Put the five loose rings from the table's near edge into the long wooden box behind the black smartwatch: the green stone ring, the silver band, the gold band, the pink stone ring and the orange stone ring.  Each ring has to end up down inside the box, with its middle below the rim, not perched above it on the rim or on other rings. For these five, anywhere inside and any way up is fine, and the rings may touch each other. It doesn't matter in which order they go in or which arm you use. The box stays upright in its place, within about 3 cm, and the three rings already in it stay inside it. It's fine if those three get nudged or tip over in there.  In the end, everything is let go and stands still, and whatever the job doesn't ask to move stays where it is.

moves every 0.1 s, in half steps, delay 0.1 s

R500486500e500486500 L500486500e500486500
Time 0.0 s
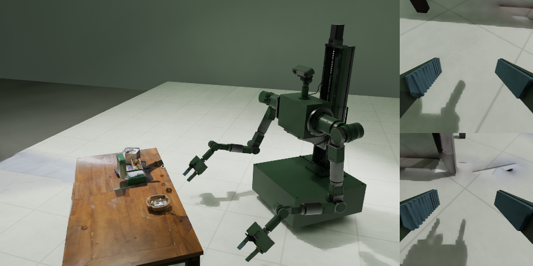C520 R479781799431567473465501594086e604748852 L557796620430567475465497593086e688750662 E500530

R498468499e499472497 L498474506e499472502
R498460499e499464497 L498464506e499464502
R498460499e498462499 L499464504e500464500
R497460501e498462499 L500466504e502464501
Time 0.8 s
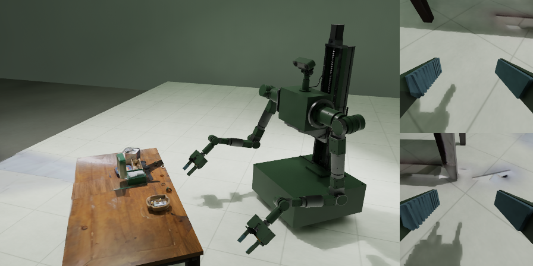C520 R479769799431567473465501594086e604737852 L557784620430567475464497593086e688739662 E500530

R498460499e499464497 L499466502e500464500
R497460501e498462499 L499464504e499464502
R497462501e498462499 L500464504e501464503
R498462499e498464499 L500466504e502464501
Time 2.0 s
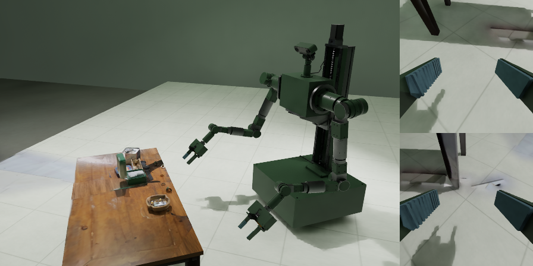C520 R479747799431567473465501594086e604715852 L557762619430567475464497593086e688717662 E500530

R500462500e501464498 L500464504e502464501
R498462499e499464497 L501464503e501464503
R498460499e498462499 L499466502e499464502
R498460499e498462499 L499466504e500464500
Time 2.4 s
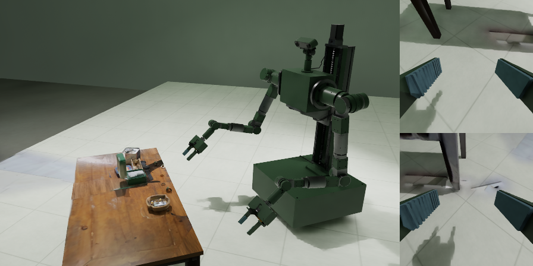C520 R479741799431567473465501594086e604709852 L557756619430567475464497593086e688711662 E500530

R497460501e498464499 L499464504e500464500
R497462501e498464499 L499464504e499464502
R498462499e499464497 L499464504e499464502
R498460499e499462497 L499464504e502464501
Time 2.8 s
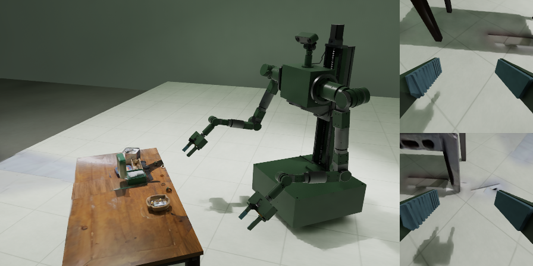C520 R479734799431567473465501594086e604702852 L557749619430567475464497593086e688704662 E500530

R498460499e498462499 L499466504e500464500
R498462499e498464499 L499464504e501464503
R497462501e498464499 L499464502e501464503
R497462501e498464499 L500466504e502464501
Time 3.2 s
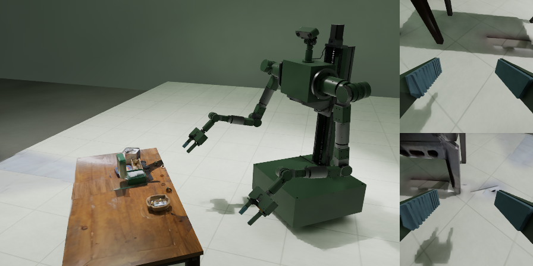C520 R479726799431567473465501594086e604694852 L557741619430567475464497593086e688696662 E500530

R498462499e498464499 L499464504e502464501
R498460499e499464497 L499464502e500464500
R498460499e499462497 L499464502e499464502
R500462500e500464500 L499466504e499464502
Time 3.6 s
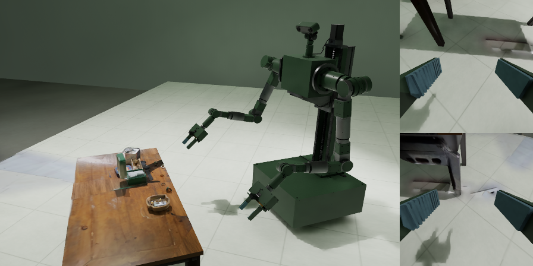C520 R479720799431567473465501594086e604688852 L557735619430567475464497593086e688690662 E500530

R499462502e500464500 L500466504e502464501
R497462501e498464499 L500464504e502464501
R498460499e498462499 L499464504e499464502
R498460499e499462497 L499464504e499464502
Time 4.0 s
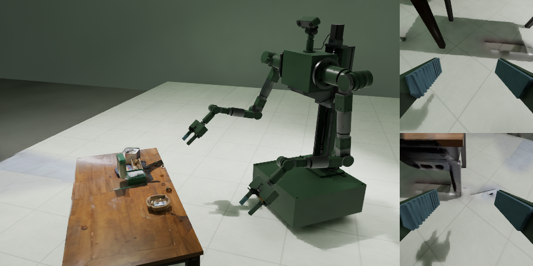C520 R479713799431567473465501594086e604681852 L557728619430567475464497593086e688683662 E500530

R498468499e499470497 L499470502e500470500
R498482499e498484499 L499486502e500484500
R497494501e500490500 L499498504e499490502
R497496501e501490498 L499500504e499492502
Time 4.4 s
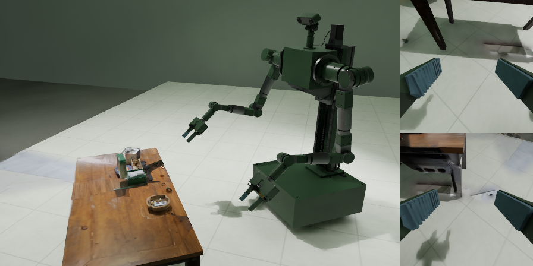C520 R479708799431567473465501594086e604677852 L557724619430567475464497593086e688679662 E500530

R498494499e499496497 L499498504e501496503
R498496499e498500499 Le502500501
hold
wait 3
R511494498502510484492
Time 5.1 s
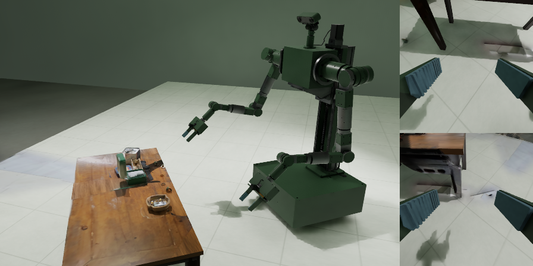C520 R479708799431567473465501594086e603676850 L557724619430567475464497593086e688678662 E500530

R521488495502522467492
R526482493503526458486
R529480491504528455488
R529476490505530453485
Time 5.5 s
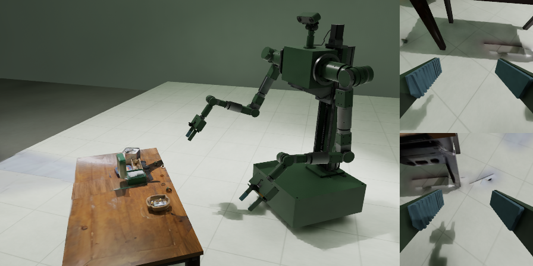C520 R485706799450586487484506599069e593672838 L557724620430567475465497593086e688678662 E500530

R530476488503530452488
R528476487503530452484
R529478490505530453487
R525478490503528456487
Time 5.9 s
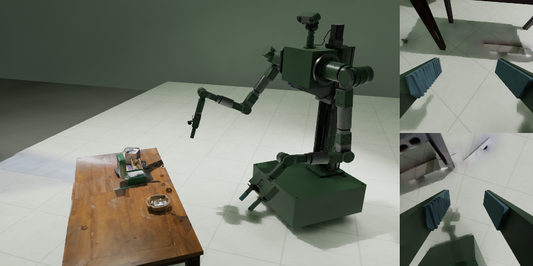C520 R492703798483598498510504599049e578663825 L557724620430567475465497593086e688678662 E500530

R522480491503524463490
R512486496501512479495
R501494498500504496500
hold
